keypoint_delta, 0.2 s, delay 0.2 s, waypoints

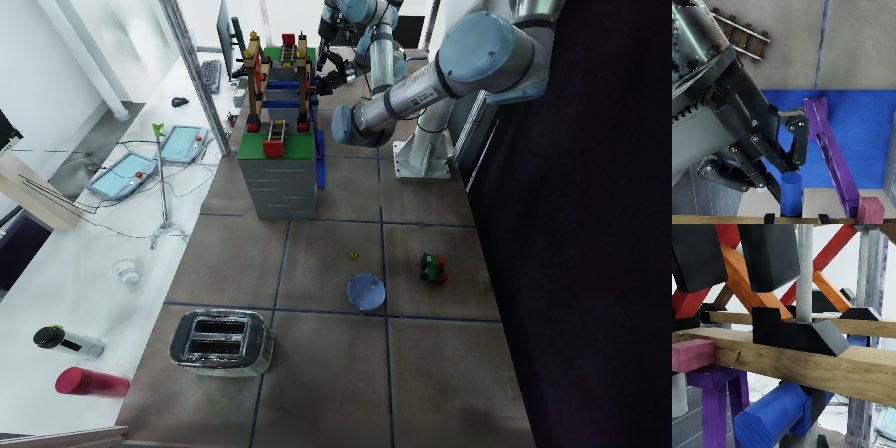R -110 714 1195, -85 18 -49, -50 0 87, 20. L -60 596 1189, -28 96 1, 3 2 -100, 31. Camera 1019, 1 82 57, 100 -1 0

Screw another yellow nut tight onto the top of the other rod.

R499496500490502517510502483 L500501500500500494500500503
